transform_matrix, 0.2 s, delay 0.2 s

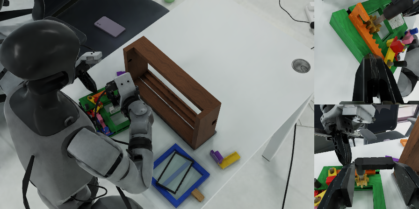R 256 105 84, 26 93 -27, 96 -27 -1, 52. L 214 167 38, 1 -78 -62, -70 -45 56, 0. Camera -168 -475 1054, 40 38 -84, 69 -72 0
right matrix: 0.082 0.962 0.261 0.256 0.260 -0.274 0.926 0.105 0.962 -0.008 -0.273 0.084; gripper: 0.052
left matrix: 0.717 -0.697 0.013 0.214 -0.426 -0.453 -0.783 0.167 0.552 0.556 -0.622 0.038; gripper: 0.000

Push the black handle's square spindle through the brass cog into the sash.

right matrix: 0.083 0.961 0.265 0.256 0.259 -0.278 0.925 0.106 0.962 -0.008 -0.272 0.078; gripper: 0.012
left matrix: 0.737 -0.676 0.001 0.207 -0.437 -0.478 -0.762 0.172 0.516 0.561 -0.648 0.027
